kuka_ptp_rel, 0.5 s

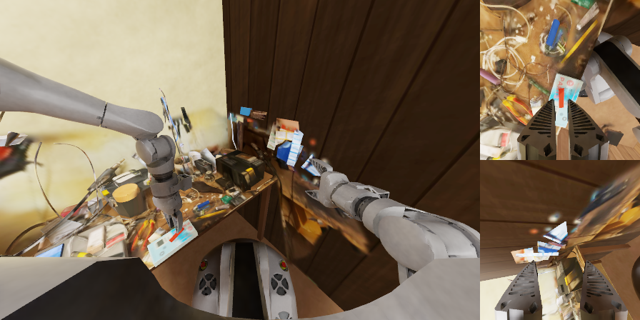R joints -126 10 9 -167 97 -12 -55, 187 -253 257, 94 0 -35, -35 1 -94, 119. L joints -44 54 149 -115 -136 59 30, 97 282 71, -8 5 -100, -50 -87 0, 32. Base. Camera -235 25 573, 87 0 -50, 0 -100 0

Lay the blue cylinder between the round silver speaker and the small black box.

L: PTP_REL {A1 0.64, A2 -0.10, A3 -0.43, A4 1.11, A5 3.88, A6 -1.20, A7 -4.31}
L: GRIP(32.9)
